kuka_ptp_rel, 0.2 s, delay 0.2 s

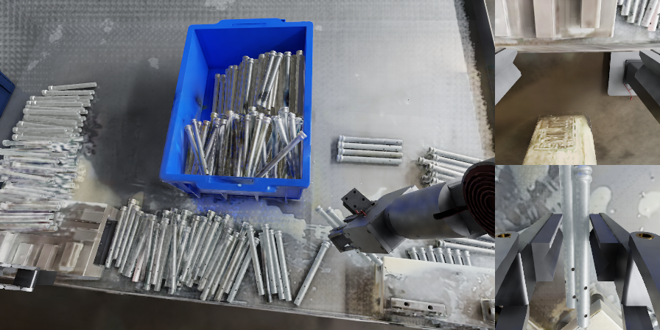R joints 165 -108 -74 -37 -10 99 -19, 459 -40 66, 11 18 -98, 70 -71 -5, 21. L joints 35 46 -66 -115 -80 129 -68, 318 467 147, 2 -1 -100, -1 -100 1, 82. Camera 338 45 650, 36 16 -92, 12 -98 -12

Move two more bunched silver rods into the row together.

R: PTP_REL {A1 -0.80, A2 2.13, A3 -0.21, A4 -0.27, A5 0.70, A6 -4.00, A7 -16.05}
R: GRIP(0.0)
